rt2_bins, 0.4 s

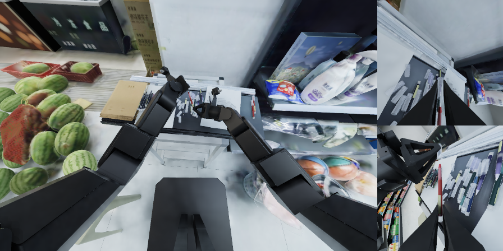R 561 -9 81, 49 77 -41, 38 -61 -69, 8. L 687 47 117, 79 -36 -49, 10 -72 69, 10. Base. Camera 219 26 531, 48 0 -88, 1 -100 1

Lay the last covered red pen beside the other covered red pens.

0 128 128 128 128 128 128 249 115 125 123 129 128 129 240 128 128 128
